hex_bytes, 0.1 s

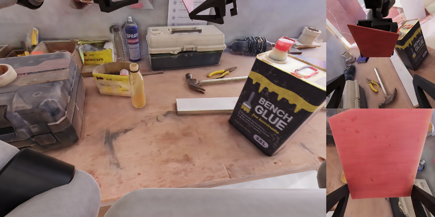R 76 97 458, -88 39 28, 8 -45 89, 78. L -58 58 451, 98 17 -7, -15 49 -86, 89. Base. Camera 439, 0 71 70, 100 0 0

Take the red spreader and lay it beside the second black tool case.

86280B83C7C484C80A958800800800800800800000800800800
